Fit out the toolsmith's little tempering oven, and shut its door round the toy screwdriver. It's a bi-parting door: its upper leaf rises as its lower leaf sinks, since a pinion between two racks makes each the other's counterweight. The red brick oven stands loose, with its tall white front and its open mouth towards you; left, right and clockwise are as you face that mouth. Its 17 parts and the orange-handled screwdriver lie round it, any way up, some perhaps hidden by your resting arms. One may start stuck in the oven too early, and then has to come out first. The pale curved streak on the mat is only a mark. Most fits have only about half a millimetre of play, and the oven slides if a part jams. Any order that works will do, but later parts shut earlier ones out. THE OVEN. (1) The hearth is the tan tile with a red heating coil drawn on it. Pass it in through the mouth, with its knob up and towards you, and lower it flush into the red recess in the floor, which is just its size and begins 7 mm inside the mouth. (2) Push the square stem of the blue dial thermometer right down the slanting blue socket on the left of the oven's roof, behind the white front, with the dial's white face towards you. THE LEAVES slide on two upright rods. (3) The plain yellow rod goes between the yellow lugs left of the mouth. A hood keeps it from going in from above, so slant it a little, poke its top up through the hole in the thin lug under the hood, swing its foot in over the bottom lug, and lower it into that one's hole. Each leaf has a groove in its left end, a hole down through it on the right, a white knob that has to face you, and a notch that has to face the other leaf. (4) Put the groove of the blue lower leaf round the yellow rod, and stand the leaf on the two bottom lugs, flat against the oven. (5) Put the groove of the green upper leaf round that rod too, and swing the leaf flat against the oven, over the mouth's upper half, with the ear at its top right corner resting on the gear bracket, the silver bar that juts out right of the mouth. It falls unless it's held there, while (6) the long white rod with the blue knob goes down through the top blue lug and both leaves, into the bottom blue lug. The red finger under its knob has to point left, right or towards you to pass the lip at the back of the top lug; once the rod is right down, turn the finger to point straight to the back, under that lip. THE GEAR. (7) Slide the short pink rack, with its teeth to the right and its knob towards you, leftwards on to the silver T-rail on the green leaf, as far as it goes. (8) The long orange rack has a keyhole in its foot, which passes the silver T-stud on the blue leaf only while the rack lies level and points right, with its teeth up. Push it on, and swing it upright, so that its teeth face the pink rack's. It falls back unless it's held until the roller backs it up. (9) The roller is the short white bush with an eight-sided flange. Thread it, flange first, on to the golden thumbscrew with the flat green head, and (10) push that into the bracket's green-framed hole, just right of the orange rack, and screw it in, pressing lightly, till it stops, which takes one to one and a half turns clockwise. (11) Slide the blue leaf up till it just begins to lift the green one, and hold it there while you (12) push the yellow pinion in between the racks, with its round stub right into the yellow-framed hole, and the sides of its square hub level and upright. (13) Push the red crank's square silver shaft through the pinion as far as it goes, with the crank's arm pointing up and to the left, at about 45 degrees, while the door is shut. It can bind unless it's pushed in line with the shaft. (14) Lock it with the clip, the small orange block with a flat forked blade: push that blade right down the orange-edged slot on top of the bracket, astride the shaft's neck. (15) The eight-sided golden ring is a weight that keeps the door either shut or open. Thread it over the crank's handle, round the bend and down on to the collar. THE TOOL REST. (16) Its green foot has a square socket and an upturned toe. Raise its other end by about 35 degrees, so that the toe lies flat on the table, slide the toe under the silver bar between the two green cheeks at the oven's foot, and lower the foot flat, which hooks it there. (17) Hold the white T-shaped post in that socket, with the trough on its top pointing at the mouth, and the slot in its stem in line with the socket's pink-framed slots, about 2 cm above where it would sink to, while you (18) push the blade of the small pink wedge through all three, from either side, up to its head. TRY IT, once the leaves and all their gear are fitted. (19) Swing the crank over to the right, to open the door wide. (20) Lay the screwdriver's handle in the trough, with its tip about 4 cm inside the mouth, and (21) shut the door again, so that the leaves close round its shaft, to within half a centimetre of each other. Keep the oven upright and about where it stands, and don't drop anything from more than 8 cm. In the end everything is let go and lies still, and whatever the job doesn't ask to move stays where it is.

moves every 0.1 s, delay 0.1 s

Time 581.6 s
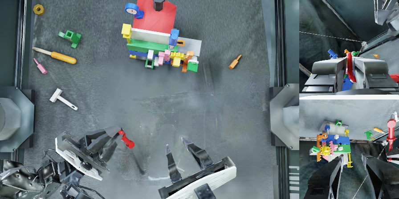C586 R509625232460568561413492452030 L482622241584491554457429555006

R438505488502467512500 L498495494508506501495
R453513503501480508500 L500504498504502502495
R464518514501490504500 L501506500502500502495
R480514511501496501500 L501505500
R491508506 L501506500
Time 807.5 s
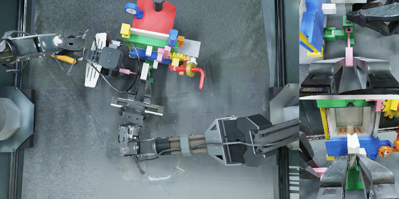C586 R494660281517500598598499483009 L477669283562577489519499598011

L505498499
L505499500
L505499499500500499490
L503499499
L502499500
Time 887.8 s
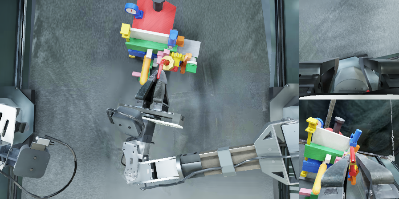C586 R503622274520506598590458485008 L426628235501600501525499597033

R493503501498500496500
R494503502499500496500
R494503502498500495500
R494503501498499495500
R494503501498499496500
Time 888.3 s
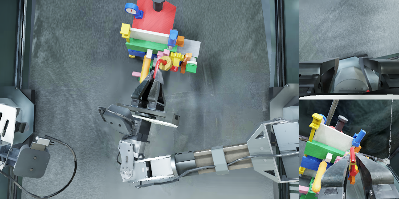C586 R501623275520506598585449485008 L426628235501600501525499597033

R494503501498500496500
R494503501498500496500
R495502501
R496502501499500498500
R495503500499500497500
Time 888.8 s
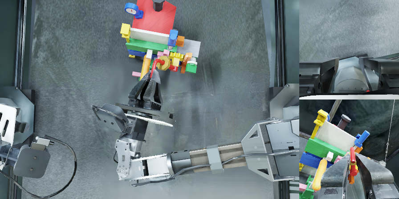C586 R499625275521505598581442486008 L426628235500600501525499597033

R495503501498500496500
R495503501498500496500
R495503501498500496500
R495504501498500496500
R495503501498500496500
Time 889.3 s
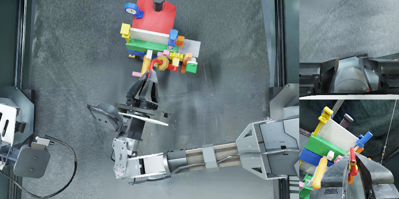C586 R498626275521505598575435487008 L426628235500600501525499597033

R495503501498500497500
R496502500
R498501500
R498500499
hold
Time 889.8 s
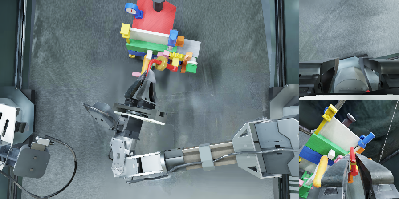C586 R497627275522505597572431487008 L426628235500600501525499597033

hold
hold
hold
hold
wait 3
R499499500500499501522
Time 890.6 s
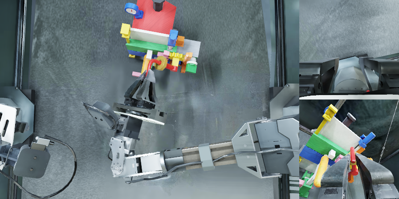C586 R496627275522506597572432488008 L426628235500600501525499597033

R499499500500499500522
R500499500500500500514
R501498499
hold
R501498499
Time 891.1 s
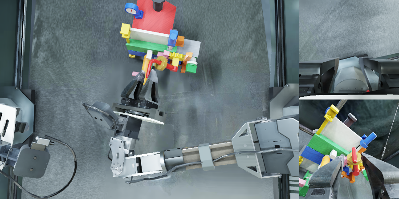C586 R496627275521506598573432488029 L426628235500600501525499597033

R501498499
R499498490
R496498480
R494497471
R492497465501498500500
R501497460501493508510
R509497459501489515510
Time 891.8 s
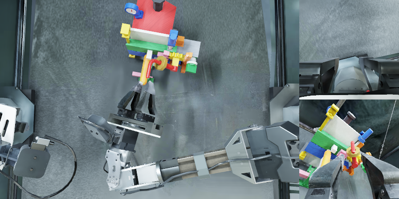C586 R495627267522506597574433488031 L426628235500600501525499597033

R531496464500482525518
R549493471499477532513
R558493476498475536515
R559496477499474535509
R552499477500478528505
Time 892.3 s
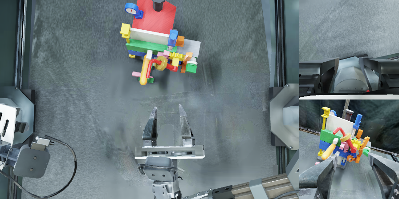C586 R510626254489509599596475513055 L426628235500600501525499597033

R546499477501482522500
R529499486501490511500
R514500495501495503500
R506501501
R503501502
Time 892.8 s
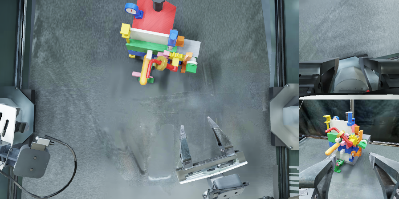C586 R524626247468505595595500532057 L426628235500600501525499597033

R503500502
R503500502
R502500501
R502501501
R503501501
R502501501
R502501502
R502501502
R502501501
R502501501
R502501501
R503501501
R503501501
R502500502
R502500501
R502500501
R502500501
R502500501
R502501501
hold
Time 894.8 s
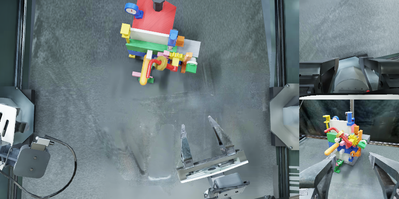C586 R524626247468505595595500532057 L426628235501600501525499597033

hold
hold
hold
hold
hold
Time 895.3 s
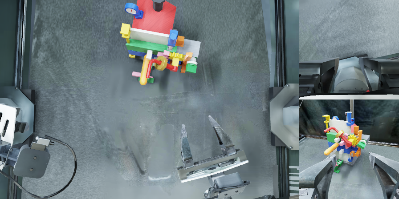C586 R524626247468505595595499532057 L426628235501600501525499597033

hold
hold
hold
hold
hold
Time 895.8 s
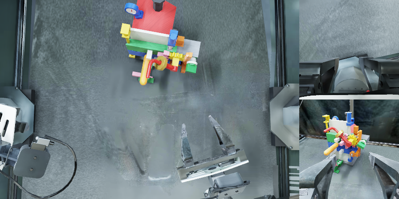C586 R524626247468504595595499532057 L426628235501600501525499597033

hold
hold
hold
hold
hold
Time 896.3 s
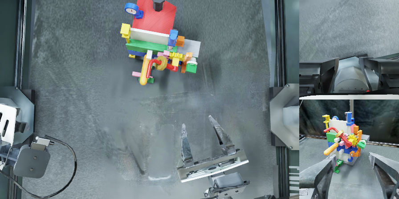C586 R524626247468504595595499532057 L426628235501600501525499597033

done
